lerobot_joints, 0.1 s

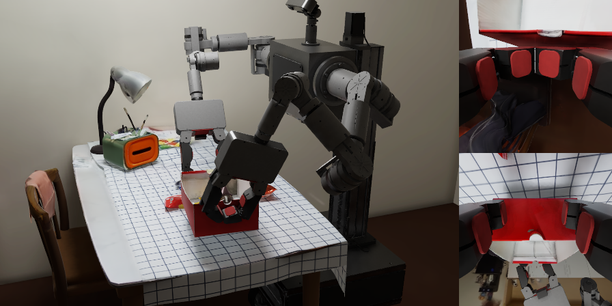R joints -2 83 8 -86 -90 -60 -5, 426 98 131, 7 62 -78, -99 12 1, 106. L joints -129 -51 109 -121 -61 109 46, 495 413 127, 33 -24 -91, -94 3 -35, 1. Camera 943 1740 851, -32 -88 -34, -94 34 0
{"right_j1.pos": -2.3, "right_j2.pos": 83.0, "right_j3.pos": 8.4, "right_j4.pos": -86.4, "right_j5.pos": -89.8, "right_j6.pos": -59.7, "right_j7.pos": -5.3, "right_grip.pos": 100, "left_j1.pos": -128.8, "left_j2.pos": -51.0, "left_j3.pos": 108.6, "left_j4.pos": -121.3, "left_j5.pos": -61.1, "left_j6.pos": 109.4, "left_j7.pos": 46.1, "left_grip.pos": 1}

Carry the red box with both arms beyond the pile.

{"right_j1.pos": -1.7, "right_j2.pos": 78.7, "right_j3.pos": 8.8, "right_j4.pos": -87.2, "right_j5.pos": -88.1, "right_j6.pos": -60.8, "right_j7.pos": -7.0, "right_grip.pos": 100, "left_j1.pos": -130.6, "left_j2.pos": -56.0, "left_j3.pos": 114.3, "left_j4.pos": -120.7, "left_j5.pos": -54.9, "left_j6.pos": 106.4, "left_j7.pos": 44.0, "left_grip.pos": 0}
